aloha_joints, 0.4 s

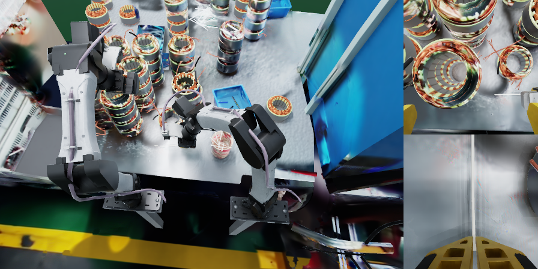R joints 47 109 68 -35 -14 -45, 234 79 39, -2 34 -94, 100 5 0, 1. L joints 12 77 97 -83 6 10, 278 273 318, 47 1 -88, 1 -100 -1, 94. Camera -177 -14 878, 48 2 -88, 8 -100 2
[0.207, 1.343, 1.690, -1.441, 0.098, 0.182, 1.00, 0.815, 1.895, 1.180, -0.614, -0.240, -0.778, 0.01]

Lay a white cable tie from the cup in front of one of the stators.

[0.207, 1.343, 1.690, -1.441, 0.098, 0.182, 1.00, 0.803, 1.923, 1.174, -0.596, -0.248, -0.781, 0.00]
